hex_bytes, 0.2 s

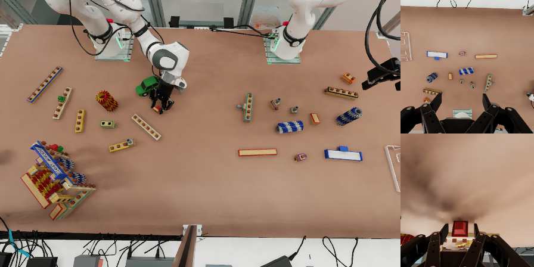R -231 918 446, -44 71 -56, 79 0 -62, 57. L 477 432 276, -2 100 7, -100 -2 1, 88. Camera 935, 0 95 32, 100 0 0

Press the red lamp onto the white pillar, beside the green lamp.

8008008007F48057F2CD2800800800800800800018
